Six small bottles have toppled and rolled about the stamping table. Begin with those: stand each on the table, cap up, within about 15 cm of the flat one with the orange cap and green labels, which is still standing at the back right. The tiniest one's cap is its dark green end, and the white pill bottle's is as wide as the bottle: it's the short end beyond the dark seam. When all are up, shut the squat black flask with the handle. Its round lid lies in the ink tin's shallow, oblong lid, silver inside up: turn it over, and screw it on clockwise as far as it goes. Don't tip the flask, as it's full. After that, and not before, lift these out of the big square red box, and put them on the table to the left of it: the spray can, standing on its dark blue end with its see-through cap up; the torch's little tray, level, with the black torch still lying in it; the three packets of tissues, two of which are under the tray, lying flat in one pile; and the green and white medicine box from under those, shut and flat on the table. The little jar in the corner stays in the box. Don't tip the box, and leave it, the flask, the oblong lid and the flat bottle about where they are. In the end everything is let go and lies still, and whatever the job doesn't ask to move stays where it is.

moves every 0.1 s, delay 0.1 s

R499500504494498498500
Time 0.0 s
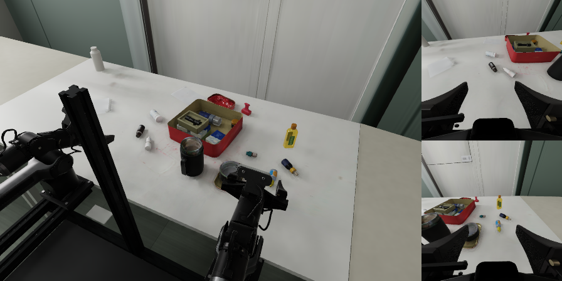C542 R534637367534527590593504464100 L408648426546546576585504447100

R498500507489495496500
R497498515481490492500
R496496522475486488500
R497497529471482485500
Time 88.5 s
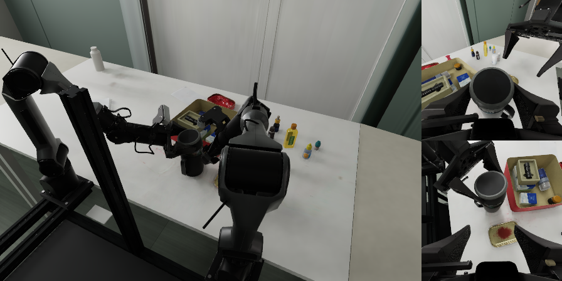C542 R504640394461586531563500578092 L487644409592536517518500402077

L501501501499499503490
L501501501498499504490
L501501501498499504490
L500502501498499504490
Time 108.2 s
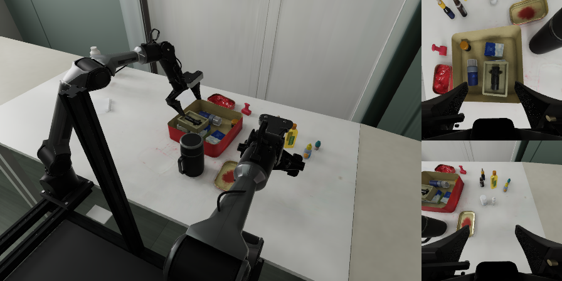C542 R543630376528576558590499457096 L482647462537592489444513418100

L497503501
L497503501
L497503501
L497502500
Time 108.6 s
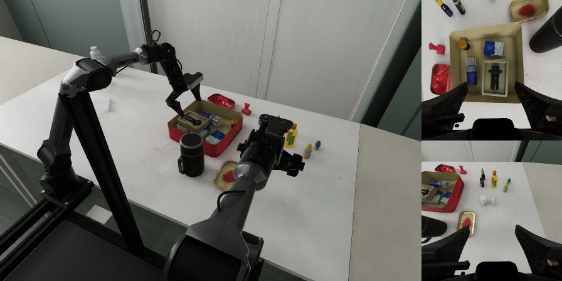C542 R543630376528576558590500457096 L482647463536593489443512418100

L498502501
L498502500
hold
hold
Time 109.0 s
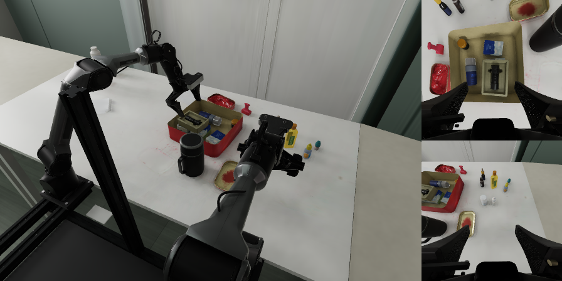C542 R543630376528576558590500457096 L481648463535593488443512419100

hold
L501513498497501502500
L504525497495502504500
L505533496494503505500
L506535494494503505500
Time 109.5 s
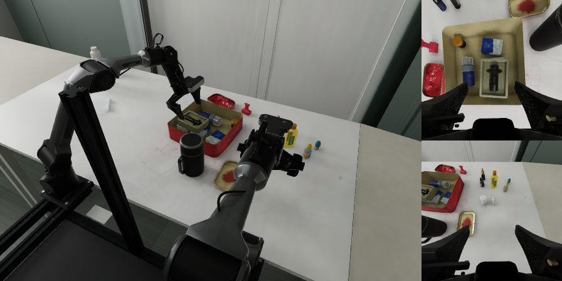C542 R543630376528576558590500457096 L481653463532593485442507419100

L507529494496503504500
L507523494497502503500
L506515495
L504510497499502501500
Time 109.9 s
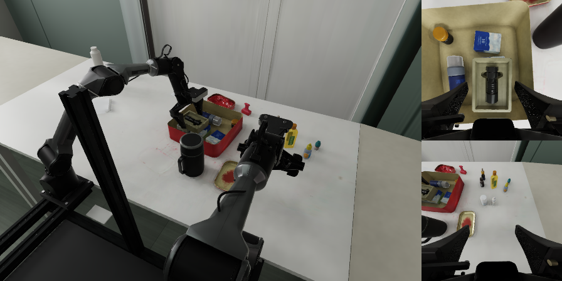C542 R543630376528576558590500457096 L483663461527594479440499420100

L504505498
L503502499
L502500499
L502499498
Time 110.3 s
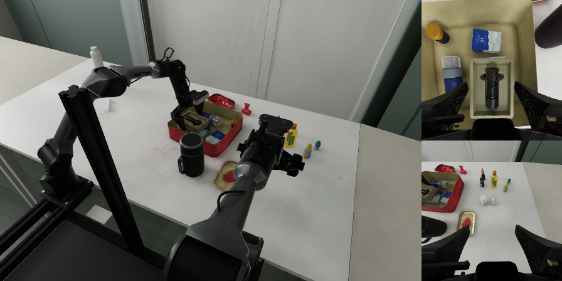C542 R543630376528576558590500457096 L483665461526594478440498420100

L502499498
L502499499
L501499499500500499467
L500499500500500499467
L500500500500500500482
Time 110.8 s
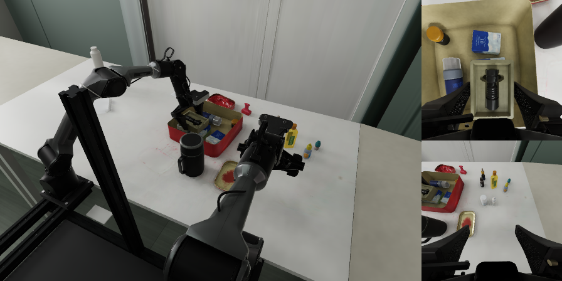C542 R543630376528576558590500457096 L484665461526594478439499421080

L500500500500499500493
L500500500500499500493
L500500500500499500493
L500493500501499499490
L500486500
L500479500502498497490
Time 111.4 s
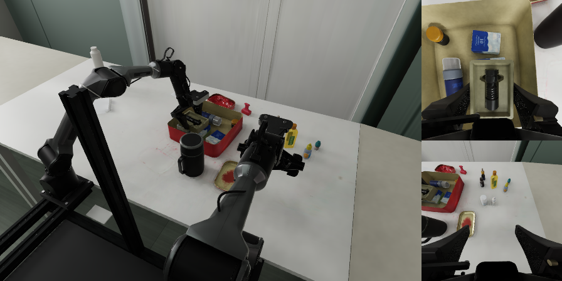C542 R543630376528576558590500457096 L483665460526594478439499421075

L500473500503498496490
L500473500503498497490
L500477501503498497490
L500485501502498498490
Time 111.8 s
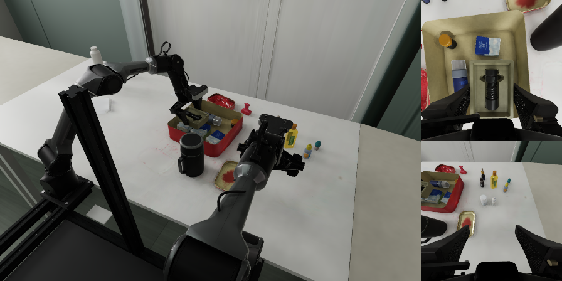C542 R543630376528576558590500457096 L484658460529594481440503420075

L500491500
L500494500
L500496500
L500495500
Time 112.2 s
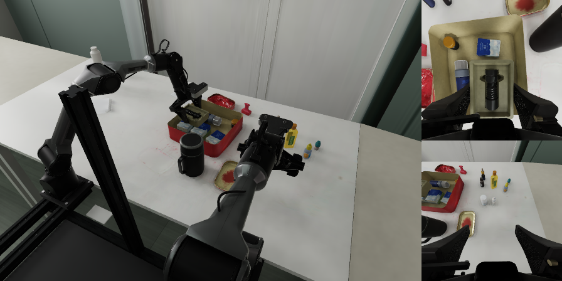C542 R543630376528576558590500457096 L484657460530594482440504420075

L500495501
L500496501
L500497501
hold
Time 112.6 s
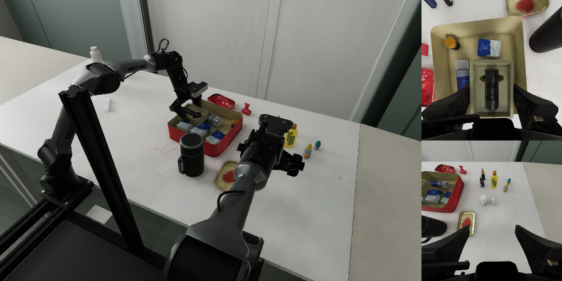C542 R543630376528576558590500457096 L484656460530594482441504420075

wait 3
L495495507500493500490
L490490514500487500490
L480486526499477499490
L471485538499470499490
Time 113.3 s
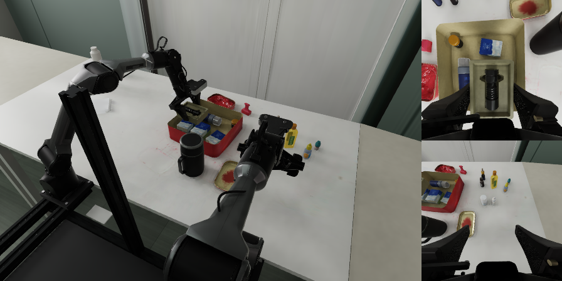C542 R543630376528576558590500457096 L482653462532594485447504415075

L462489552499463500490
L458493560500460500490
L456503565500459500490
L456511568500460500490
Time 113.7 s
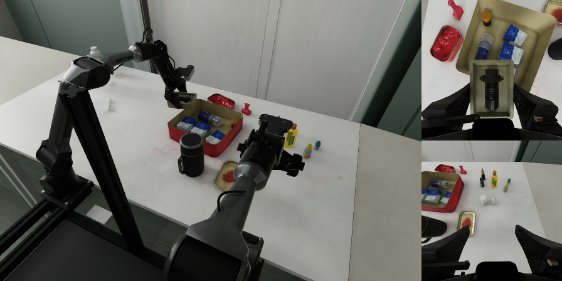C542 R543630376528576558590500457096 L471649477535594498485504401075

L464525563500465499490
L472538557500469499490
L483547542498476499490
L490549530496481499490
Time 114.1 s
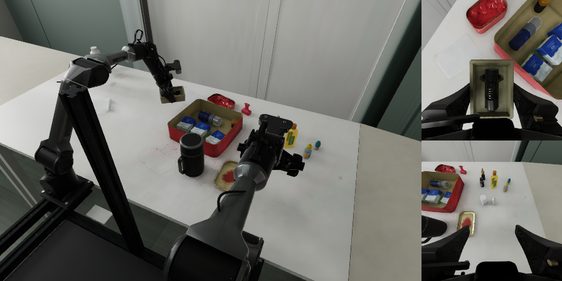C542 R543630376528576558590500457096 L459656496533594512523504403075

L495544518496488499490
L497540511496492499490
L499531507498496499490
L500527505499497498490
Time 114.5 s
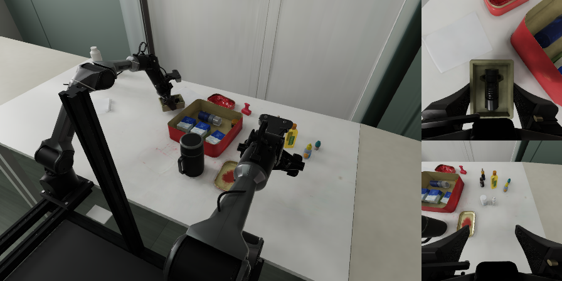C542 R543630376528576558590500457096 L457670501531594512536500407075

L499521503
L499517502
L498510502
L498504502
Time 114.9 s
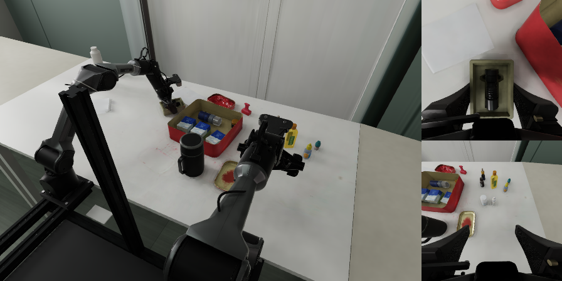C542 R543630376528576558590500457096 L458675501532594512538499407075

L498504501499500500523
L498504501499500500523
L498504501499500500514
L498504501
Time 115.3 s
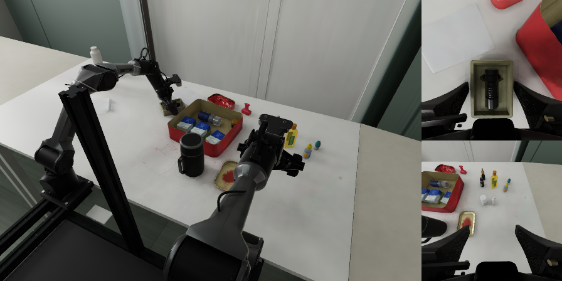C542 R543630376528576558590500457096 L458675501532594512538499407096

L498504501
L498505500
L499505499
L499504499
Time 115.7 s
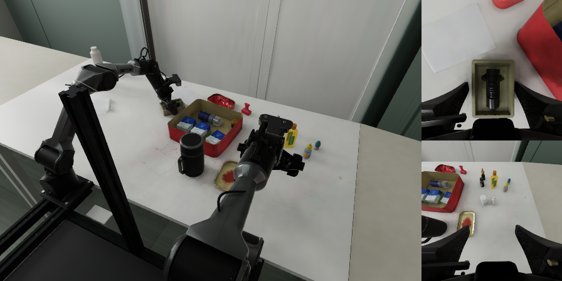C542 R543630376528576558590500457096 L457675502532594512538499408096

L500502499
hold
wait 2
L497486498
L494471497
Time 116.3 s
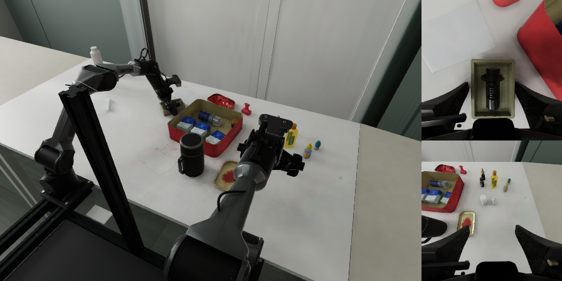C542 R543630376528576558590500457096 L457675501532594512538499407096

L497454493497492498500
L503440491495483497500
L513447489492472496500
L520460487489466496500
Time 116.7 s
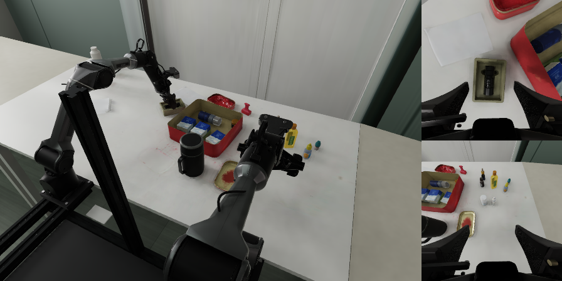C542 R543630376528576558590500457096 L457663499532594510548493413096

L527475483487463495500
L530481482487461495500
L530483483488461495463
L530483484488460495463
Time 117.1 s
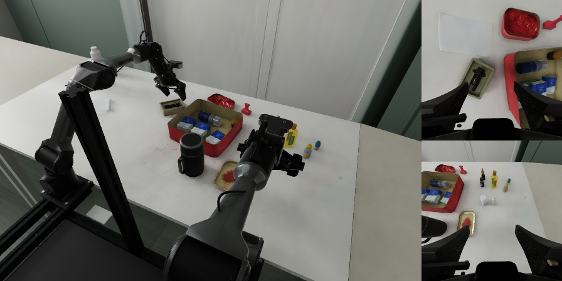C542 R543630376528576558590500457096 L466655494532594510578479442089

L530485485488460495478
L530488485488460495500
L529491485489460494500
L529493484489460494500
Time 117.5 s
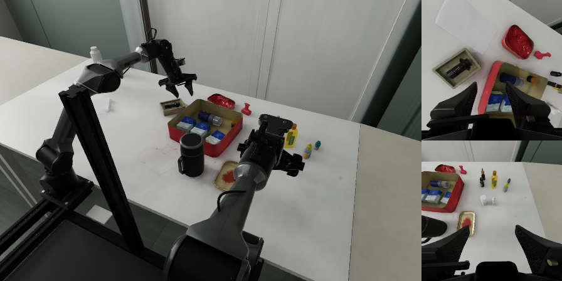C542 R543630376528576558590500457096 L477650489533594512594469485060

L529493485490460493500
L530492486490460492500
L530494486491460492500
L529495487491460492500
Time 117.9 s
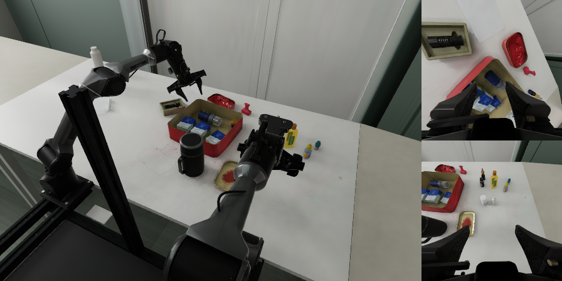C542 R543630376528576558590500457096 L487648484533593516587463532060

L528499487491462492500
L527502487491463492500
L521509489492468495500
L517514491492473498500
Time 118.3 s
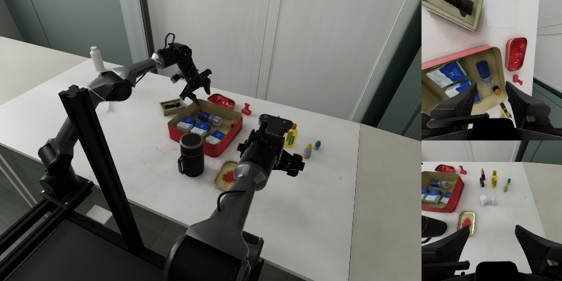C542 R543630376528576558590500457096 L496648480533592520563463569060

L511519495495483500500
L505521498497491502500
L503514501500497502500
L502507502
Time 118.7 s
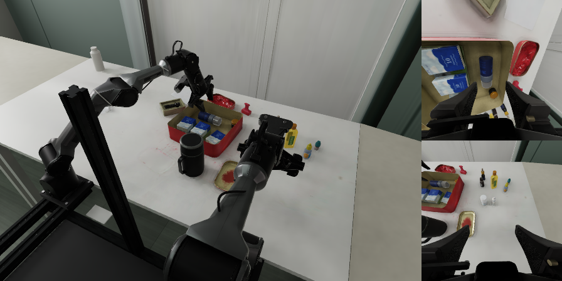C542 R543630376528576558590500457096 L499655478529594519548469582060

L502500501
L502496501
L502497501
L503496501
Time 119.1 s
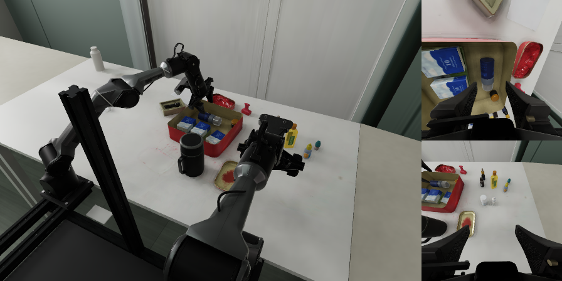C542 R543630376528576558590500457096 L499656478528594518549469582060

L503496501
L502497500
L501498500
hold
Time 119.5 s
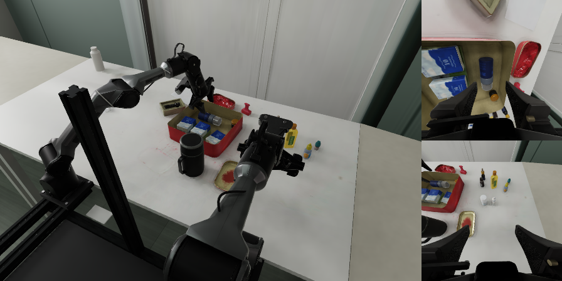C542 R543630376528576558590500457096 L500656478528594520549468581060

hold
hold
hold
hold
hold
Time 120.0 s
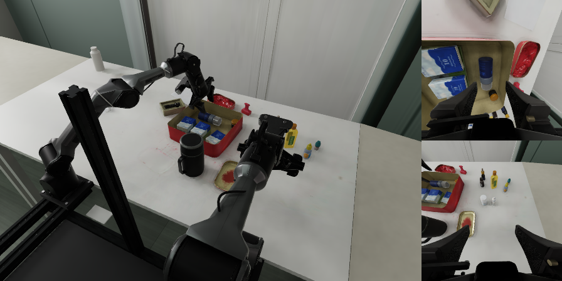C542 R543630376528576558590500457096 L500656478528594520549468581060

hold
L501512501499500501500
L502524502498500502500
L503534502497500503500
L503542502496500504500
L504537502497500503500
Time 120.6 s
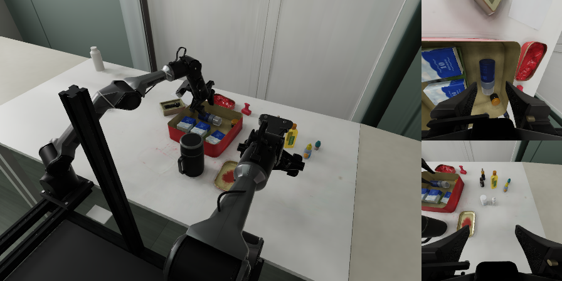C542 R543630376528576558590500457096 L500662479526595519549470582060

L504529502
L503520501
L503514501
L502511501
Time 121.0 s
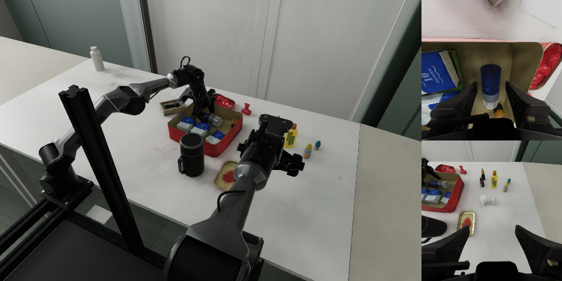C542 R543630376528576558590500457096 L501670479524595517550472582060

L501509499
L500507499
L500507499
L500507499499500501460
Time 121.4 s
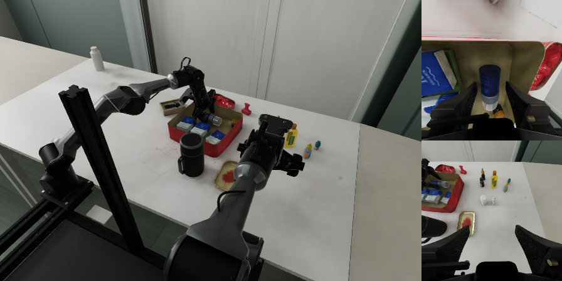C542 R543630376528576558590500457096 L501671480525595518549472582060

L500507499499500501460
L500505499499501500460
L500503499499500500463
L500503499500500500463
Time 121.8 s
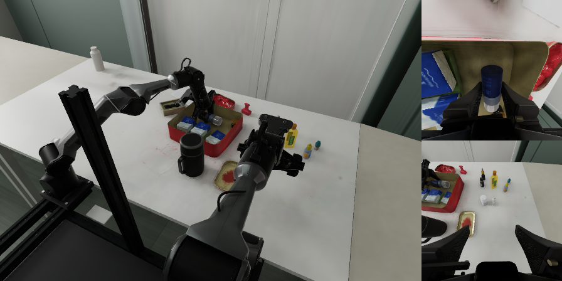C542 R543630376528576558590500457096 L501672480525595518550472582038

L499503499500500500463
L499496499
L499489499
L499482499
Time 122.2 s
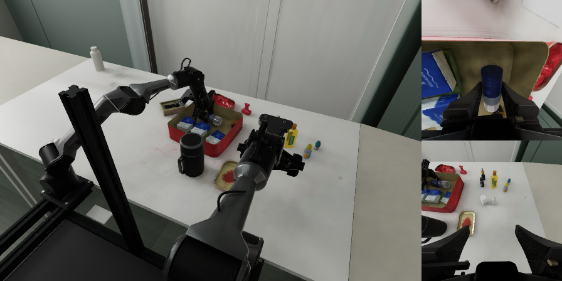C542 R543630376528576558590500457096 L501672480525595518549472582038

L499474499501500499490
L499471500
L500471501502500497490
L501474501502500497490
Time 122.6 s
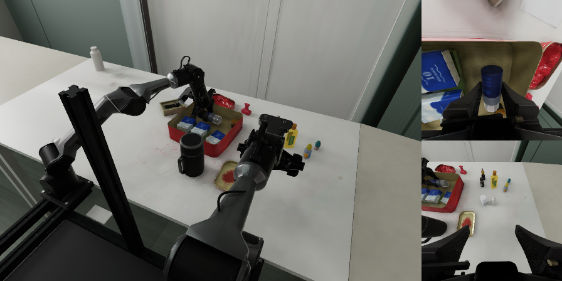C542 R543630376528576558590500457096 L501669479524596517550473582038

L501479501502500497490
L501483501502500498490
L501484501
L501485502
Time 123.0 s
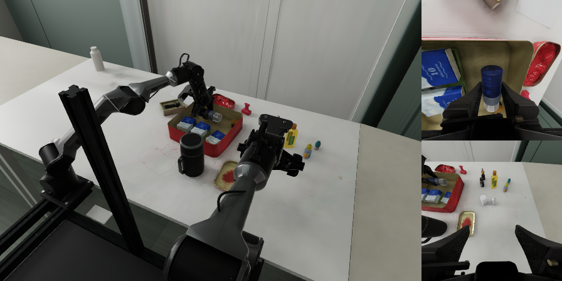C542 R543630376528576558590500457096 L501667479524595517550472582038

L501485501
L500487501
L500491501
L500496501
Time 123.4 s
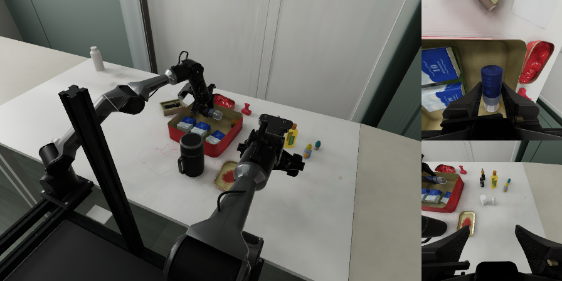C542 R543630376528576558590500457096 L501664479526595518550471582038

hold
hold
L499503500
L499503500
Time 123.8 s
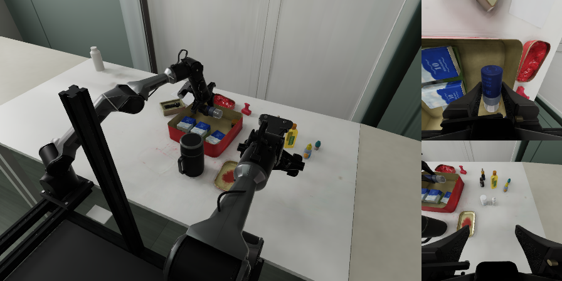C542 R543630376528576558590500457096 L501662479526595519550470582038

L499503500
hold
hold
hold
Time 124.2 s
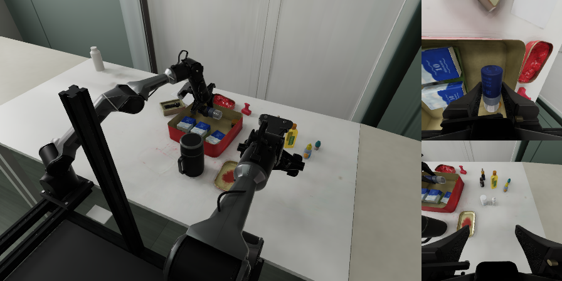C542 R543630376528576558590500457096 L501663479526595518550471582038

hold
L495491500502505500490
L489484500503509502490
L475472499506518504490
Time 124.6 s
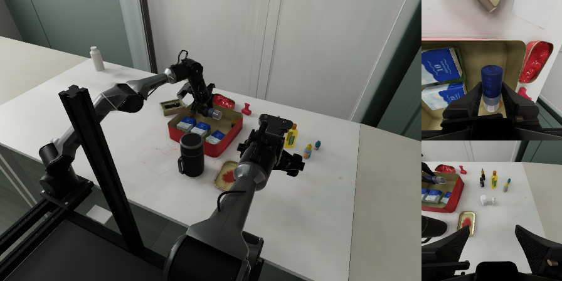C542 R543630376528576558590500457096 L500663478526595518552471581038

L461464500507524506490
L444467502506529509490
L433472505505531510490
L426485506503530512490
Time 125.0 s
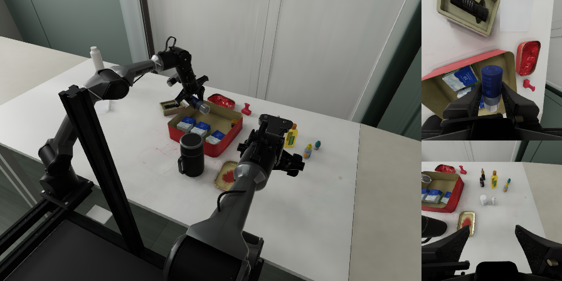C542 R543630376528576558590500457096 L486652478523596517573471562038

L422494507501530512490
L422504507499528512490
L422510506498528513490
L423516505497527513490
